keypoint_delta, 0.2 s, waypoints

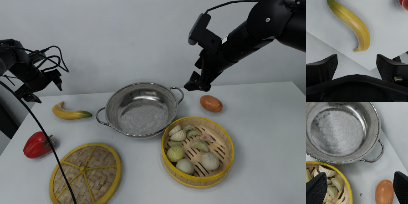R 93 290 388, -43 79 44, 46 -23 86, 76. L -406 395 470, -14 93 35, -76 12 -64, 73. Camera 542, -5 70 71, 100 7 0

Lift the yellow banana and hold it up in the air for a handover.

R482508511504502488487505487 L485529519508502482495507485
